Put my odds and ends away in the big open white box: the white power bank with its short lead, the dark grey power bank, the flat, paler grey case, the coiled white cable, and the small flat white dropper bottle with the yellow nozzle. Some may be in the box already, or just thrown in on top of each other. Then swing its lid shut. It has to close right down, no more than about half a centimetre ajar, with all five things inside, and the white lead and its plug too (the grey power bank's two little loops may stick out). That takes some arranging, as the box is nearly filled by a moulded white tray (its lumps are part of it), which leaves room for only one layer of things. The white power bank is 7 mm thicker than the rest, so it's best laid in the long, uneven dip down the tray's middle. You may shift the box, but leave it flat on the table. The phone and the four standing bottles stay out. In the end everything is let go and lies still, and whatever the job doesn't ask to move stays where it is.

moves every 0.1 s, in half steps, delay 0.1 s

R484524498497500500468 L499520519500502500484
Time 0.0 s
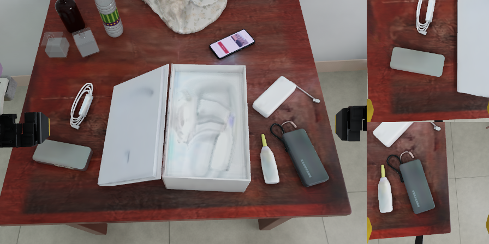C563 R591638313503588548600497498094 L414638315501588547600499500094

R468546499494498501468 L498538538503502500484
R441586497490498500482 L494570570504504501491
R425604498490498500500 L493588599509504501500
R420614502493500500500 L492594620513506502500
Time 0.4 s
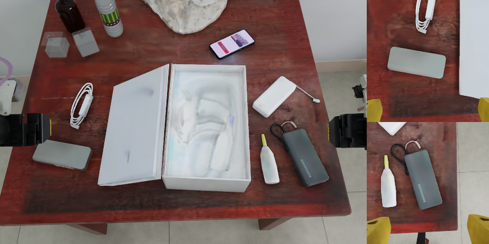C563 R580654310499592538600499504062 L413651322502590544600498499079

R424612507496504499500 L493592630518506503500
R425610512497506500500 L491586632522506504500
R422610516499508502500 L493584633523508502500
R431596517500508500500 L493584633523508502500
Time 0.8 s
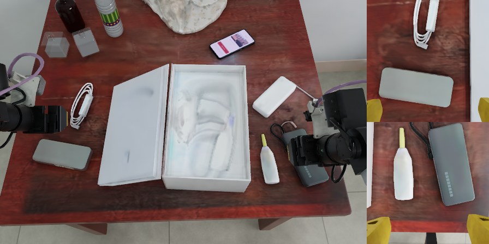C563 R566674308498595531600500508062 L412669338503589545600498497079

R439588520500508500500 L495586634523508502500
R459562520502508501500 L498576619522510501500
R470544518504508501500 L502564607520510500500
R485522514504508501500 L502540583520508500500
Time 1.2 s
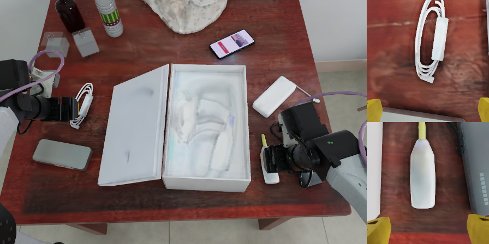C563 R560685310498596528600500507062 L410683352503588548600499496079

R493510510504506498500 L505524565517508500500
R499506504 L507504545514508501500
R503506500 L509496529510506500500
R503506500 L509494521508506499500
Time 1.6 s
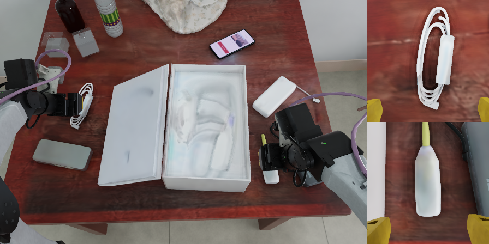C563 R558685311498595531600501504062 L410686358503585552600500495079

R502508497 L508494516507506497500
R502506497 L508494516507506497500
R502506497 L507496515506506499500
L506496512506504499500
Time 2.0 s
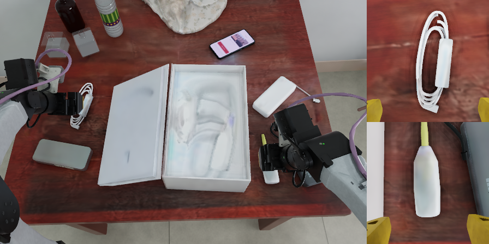C563 R559686311499595530600499504062 L410686359504584553600500493079

L506498509
L503496507
L502498504
hold
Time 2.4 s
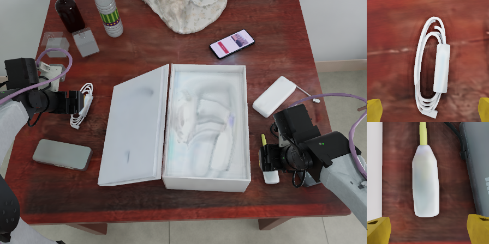C563 R559686311500595530600499504062 L411686360505584555600499492079

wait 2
R498524503
R497548508
R497584515
R494602523503498502500
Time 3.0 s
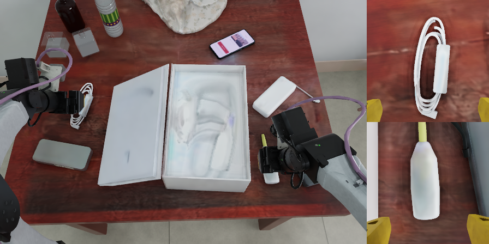C563 R559693310501596527600498504062 L411686360505584555600499492079

R492598529508498503500
R492582531511498505500
R490550535514498505500
R490528535515498506500
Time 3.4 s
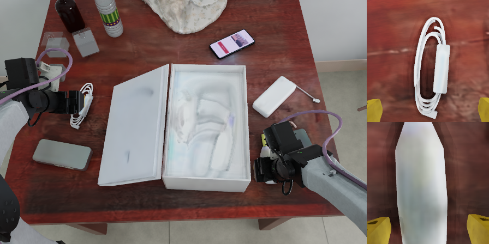C563 R559711311501597526600498504062 L411686360505584555600499492079

R490510527513498507500
R495504521509498504500
R496502512505498504500
R497502508
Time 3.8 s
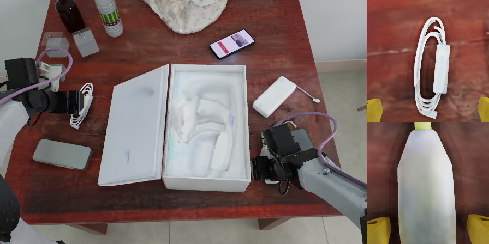C563 R558712313500595530600499504062 L411686360505584555600499492079

R499502504
hold
hold
hold
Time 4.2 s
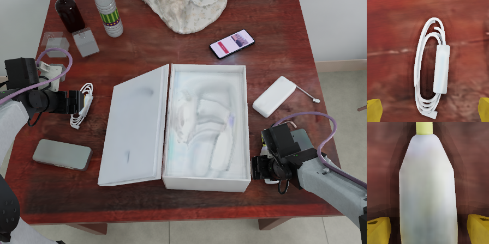C563 R558712313500595530600499504062 L411686360505583555600499492079

R499500502499498502460
R500500500499498502460
R500498500500500500460
R500498500500500500460
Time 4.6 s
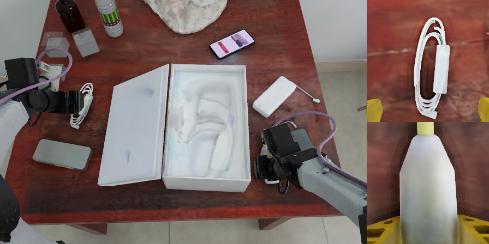C563 R558712314499595530600499505042 L411686360505583555600499492079

R500498500500500500460
R500498500500500500460
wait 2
R500474500
R500450500
R500406500
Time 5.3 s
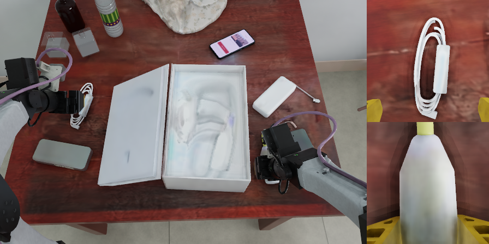C563 R558710313500596529600498505042 L411686360505583555600499492079

R498368506
R499348502
R503352490
R502370477492500497490
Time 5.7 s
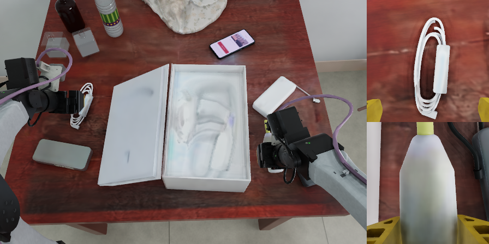C563 R557686318498594535600500505041 L411686360505583555600499492079

R501384471488500496490
R466410478490512497490
R436430486490524497490
R399468496490534497490
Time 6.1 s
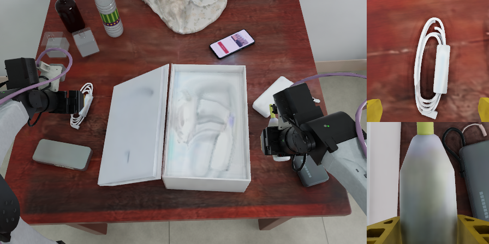C563 R551671318497594534600502503042 L411686360505584555600499492079

R388494505491544496490
R394518510495552494490
R400528516501554496490
R432534515504544495490
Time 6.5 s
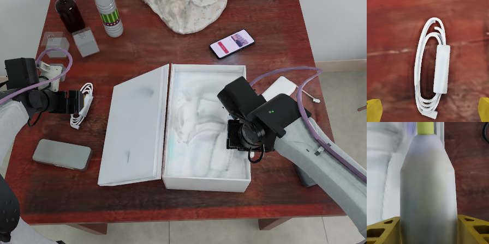C563 R530674319503596527599500488041 L411686360505584555600499492079

R459534512505532496490
R483522510507520497490
R486512512511514498490
R490506510510508497490
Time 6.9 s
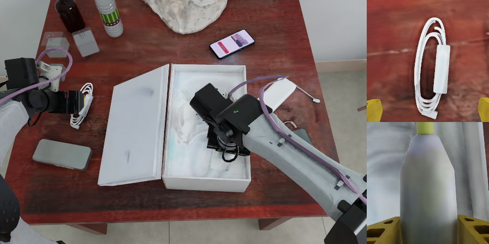C563 R525679320506596526597500476041 L411686360505584555600499492079

R494506505508504496490
R500506503504504495490
R502506501504504495490
R502506501505502494490
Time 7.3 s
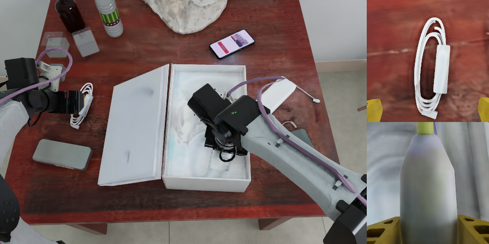C563 R524679321506596527597501476041 L411686360505584555600499492079

R502506501505502494490
R502504501502502494490
hold
hold
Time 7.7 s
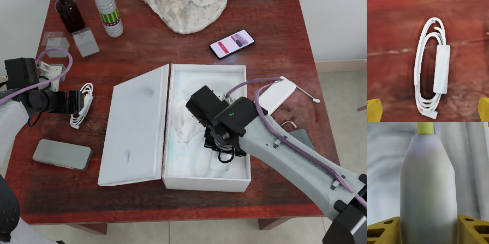C563 R524680321509596528597499475041 L411686360505584555600499492079

hold
R500494500
R498494499
R498496499
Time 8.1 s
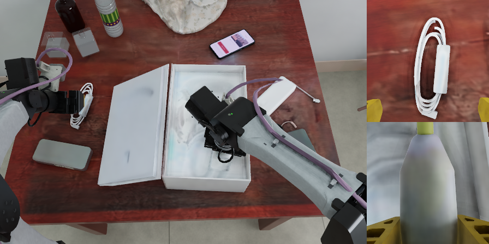C563 R524680321509595528597498474041 L411686360505584555600499492079

R498496499
R500496500
R499496502
hold
hold
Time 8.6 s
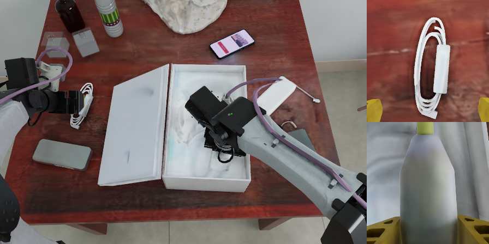C563 R524680321509595528597498474041 L411686360505584555600499492079

hold
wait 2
L502518511500504500500
L504534522500506500500
L507562542500512500500
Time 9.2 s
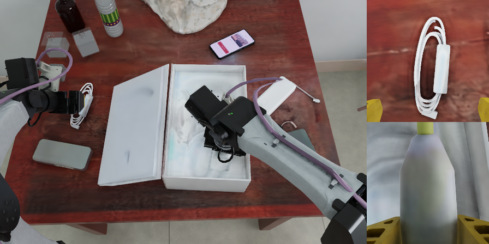C563 R524680321509595528597498474041 L411688361505584554600499492079

L511578557503516500500
L514580559506518499500
L513572554508516499500
R500514497 L511558540510512500500
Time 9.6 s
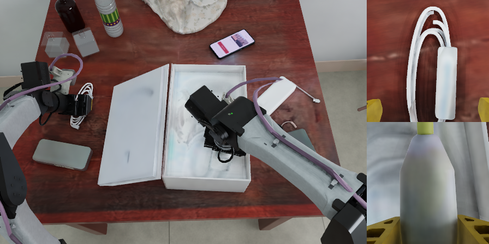C563 R524680321509595528597498474041 L412704367508587549599499486079

R498526499 L508548530513510499500
R498550499 L505532523513508499500
R497570498 L506526512510506500500
R496564499 L508524503504504498500
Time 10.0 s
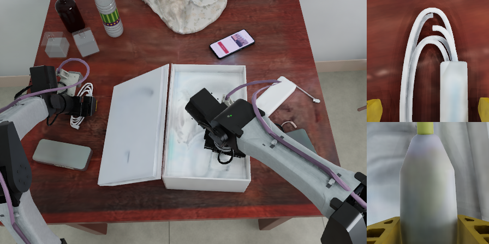C563 R525686320510596527597497475041 L412709371508584553599500484079

R492550504 L507522497
R490530507505500504490 L508520496
R491522506 L507518493
R494518501 L507516493
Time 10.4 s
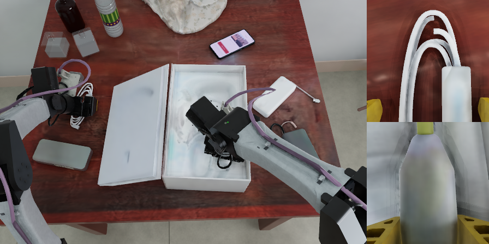C563 R524690321509595528597498474041 L412710372508584554599501484079

R496514499 L507516493
R500512497 L509518491
R500512497 L509516491
R500512497500500500514 L506516492500504497460
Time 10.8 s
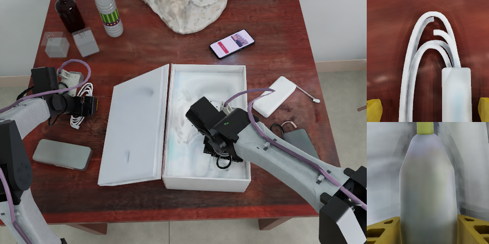C563 R524690321509595529597499475041 L412710371509584554599500484079

R500510497500500500509 L505510494500504497460
R500506497500500500508 L503504500501502498460
R508508496 L501502498500502500460
R510506497 L500502500500500500460
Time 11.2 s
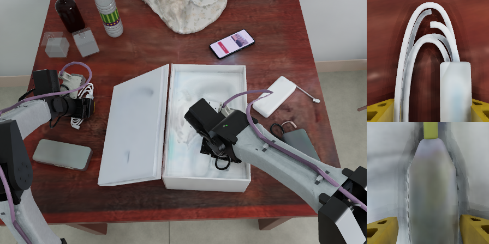C563 R523691321507595530597500475050 L413712371510584553598500482052

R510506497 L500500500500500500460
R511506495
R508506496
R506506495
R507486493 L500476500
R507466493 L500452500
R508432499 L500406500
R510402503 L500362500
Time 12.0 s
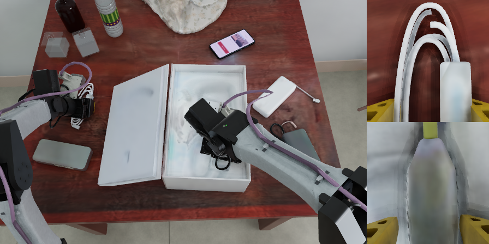C563 R524690320509596528597498475050 L413711370511585552598499482052

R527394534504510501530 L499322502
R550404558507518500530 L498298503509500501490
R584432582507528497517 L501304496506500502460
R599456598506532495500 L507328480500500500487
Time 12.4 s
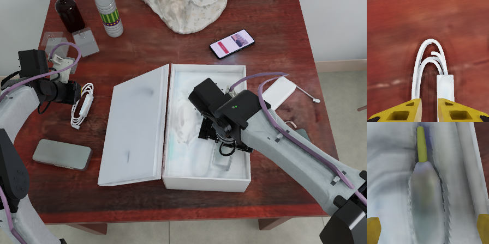C563 R529675328510595530594501466079 L413686374511582556598500482007

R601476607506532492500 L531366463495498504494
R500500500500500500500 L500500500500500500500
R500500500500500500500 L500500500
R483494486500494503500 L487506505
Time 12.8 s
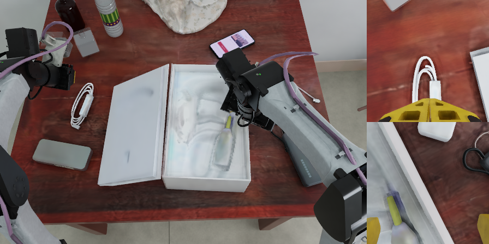C563 R539678334518595525590494457080 L416679374513583555598499479000

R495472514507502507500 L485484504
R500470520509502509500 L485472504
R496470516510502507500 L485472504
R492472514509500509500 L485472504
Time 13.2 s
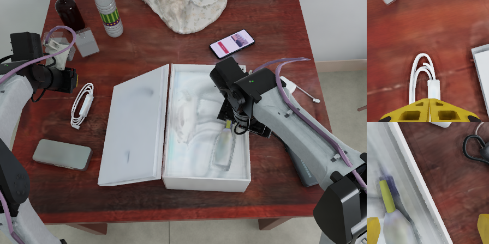C563 R539678335518595525590494457080 L416680374513583554598499479000

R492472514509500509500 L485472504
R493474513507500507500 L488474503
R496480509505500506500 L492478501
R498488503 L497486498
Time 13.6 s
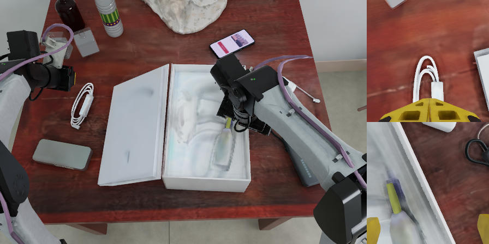C563 R538676336516595528590498456080 L415678375512582556598499480000

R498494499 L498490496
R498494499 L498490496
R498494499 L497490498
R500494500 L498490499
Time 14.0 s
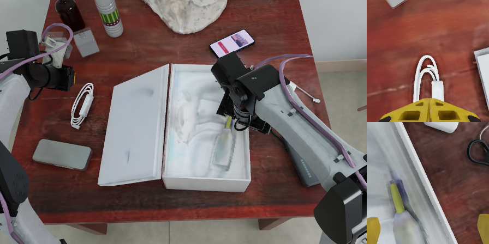C563 R538675336515595528590499456080 L415678375512583555598499480000

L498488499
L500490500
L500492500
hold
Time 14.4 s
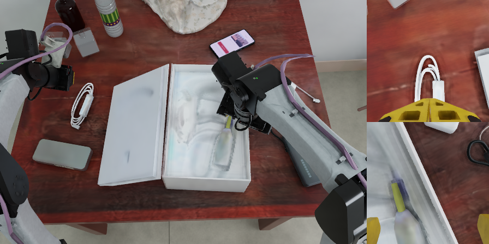C563 R538675336515595529590499456080 L414677374511582556598500480000

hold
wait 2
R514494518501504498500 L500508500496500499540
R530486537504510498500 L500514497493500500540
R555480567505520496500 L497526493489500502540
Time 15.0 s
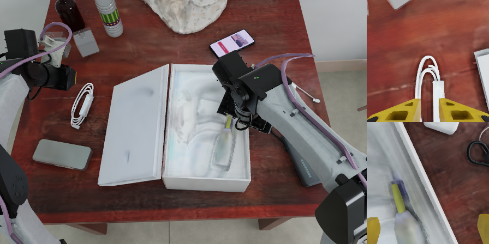C563 R541671340514594532588503453080 L414676374511582556598500481043

R574488585505526494500 L495544489483498503540
R587512595498528489500 L495556487478498504533
R594530592496530485500 L495566487475498504514
R589550586494528484500 L496574485472500505500
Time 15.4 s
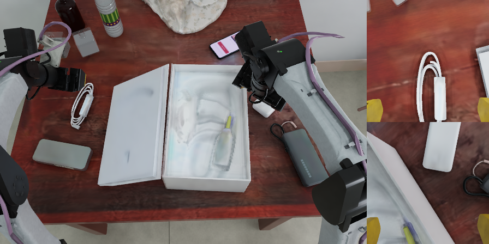C563 R552667355518592535581507441080 L413676373509584553598501482079

R582566581496526485500 L498582482470500503500
R567580565495522487500 L500610483474500501500
R555588554495520489500 L502632484480502500500
R537574541497514490500 L503652485484502501500
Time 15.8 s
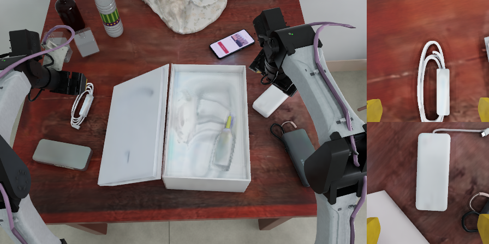C563 R564676367526591531573503431080 L413687371507589546599501483079

R523558536500512493500 L504660488487502501500
R513540527500508493500 L502640497492502501500
R509528519502506494500 L502618504
R506526512499506494500 L503588507
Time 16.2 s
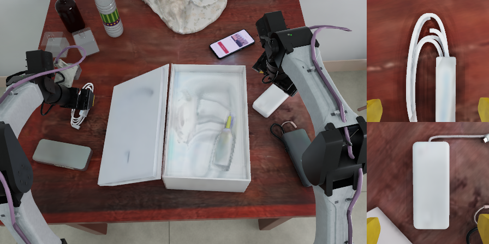C563 R565679370527591531571503430080 L412702370507590542599500483079

R507526507497506493500 L504572505
R508526506497506493500 L504562498
R509528504497504493500 L506558492493504500500
R506528502496504495500 L507558487491504499500
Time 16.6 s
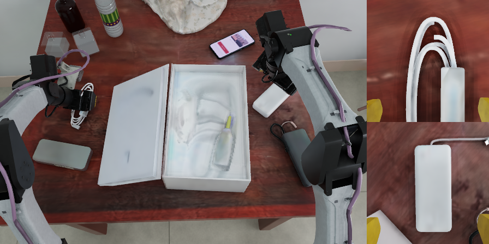C563 R566680370528590532570503429080 L412704372506588546599501483079

R504522501495502496500 L506558485488504499500
R503516500 L507558483488502499500
R501510498 L507560480488502499500
L507558480488502499500
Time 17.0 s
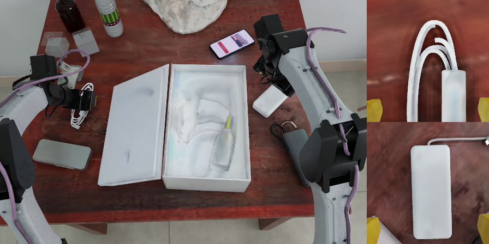C563 R566684371530591529570500428080 L412707372507589546599501483079

R500488497 L506552482488502499500
R500488497 L505530489493502500460
R500490497 L504506498498502499460
R500492497 L503494502502502501460
